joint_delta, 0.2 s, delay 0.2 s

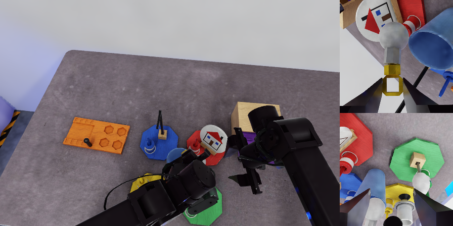R joints 16 111 110 -83 -20 92, 355 -143 173, -3 36 -93, -97 -25 -6, 56. L joints -53 105 90 -35 -32 95, 364 -20 196, 75 -12 -65, -42 67 -61, 25. Camera 152 -4 782, 51 7 -86, 12 -99 -1

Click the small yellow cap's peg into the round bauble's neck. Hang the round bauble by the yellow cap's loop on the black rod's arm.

R471249176745585206501 L542430439532486804490
